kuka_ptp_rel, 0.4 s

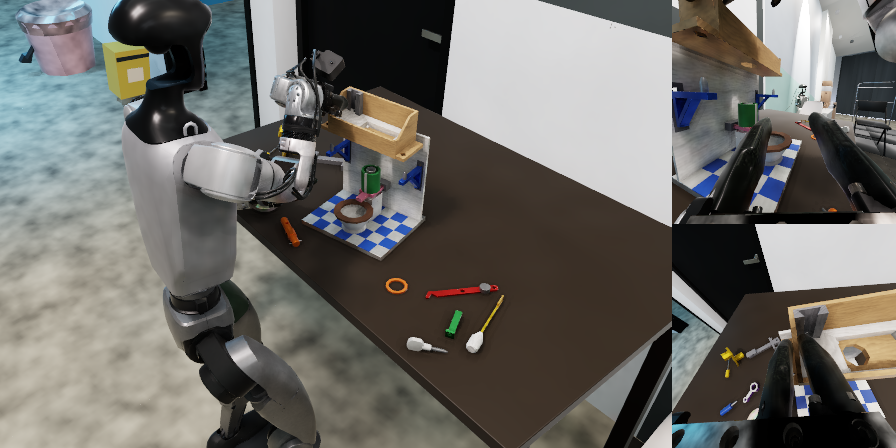R joints -64 18 3 -5 70 79 -80, 360 66 255, 84 26 -48, 28 -96 -3, 5. L joints -6 35 -45 18 -43 -51 -28, 253 30 116, 58 -75 32, -81 -58 9, 40. Camera -293 -829 783, 47 65 -60, 81 -58 0

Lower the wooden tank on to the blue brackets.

R: PTP_REL {A1 2.50, A2 -1.72, A3 3.91, A4 0.21, A5 -3.45, A6 -3.48, A7 4.82}
R: GRIP(0.0)
L: GRIP(40.3)
